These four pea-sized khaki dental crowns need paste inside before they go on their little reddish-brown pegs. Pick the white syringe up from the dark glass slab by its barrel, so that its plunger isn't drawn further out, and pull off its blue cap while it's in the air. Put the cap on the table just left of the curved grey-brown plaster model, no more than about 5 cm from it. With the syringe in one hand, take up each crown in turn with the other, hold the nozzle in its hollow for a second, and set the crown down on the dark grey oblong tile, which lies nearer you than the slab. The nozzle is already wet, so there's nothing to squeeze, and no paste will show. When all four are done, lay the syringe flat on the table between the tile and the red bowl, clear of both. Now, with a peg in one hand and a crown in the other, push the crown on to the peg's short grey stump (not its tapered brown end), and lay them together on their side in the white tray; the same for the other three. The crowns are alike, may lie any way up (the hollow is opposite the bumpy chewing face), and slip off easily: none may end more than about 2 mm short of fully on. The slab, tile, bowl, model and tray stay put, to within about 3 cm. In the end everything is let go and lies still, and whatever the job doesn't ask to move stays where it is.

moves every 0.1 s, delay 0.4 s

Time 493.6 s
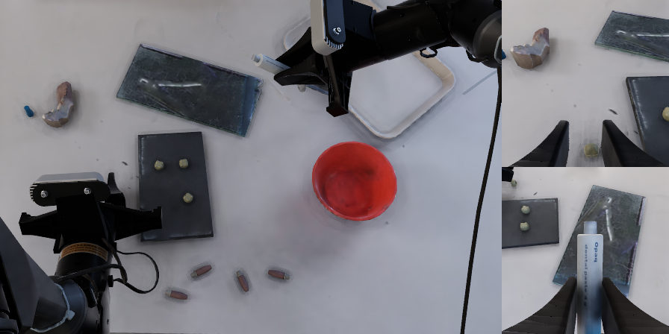C566 R520645348422563504502496600016 L463663316491550586600504508024

L502499501
hold
hold
hold
L500504500
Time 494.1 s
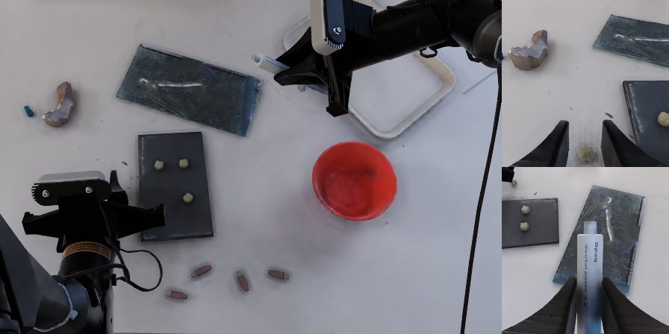C566 R520645348422563504502496600016 L464663316491549587600502508024

L500508500
L500510500
L501507500
L502507500
L502508500
L502509500
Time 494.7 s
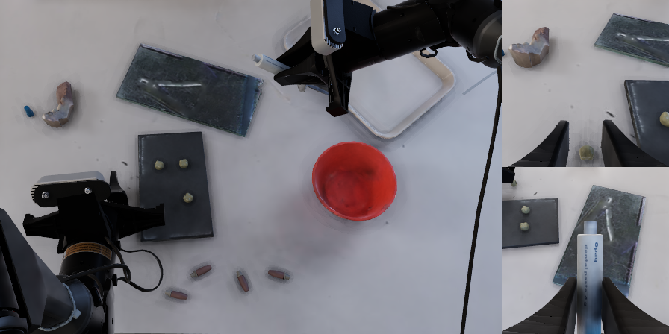C566 R520645348422563504502496600016 L463665316490550586599501510024

L502509500
L502506500
L502503500
L502502500
L502501500
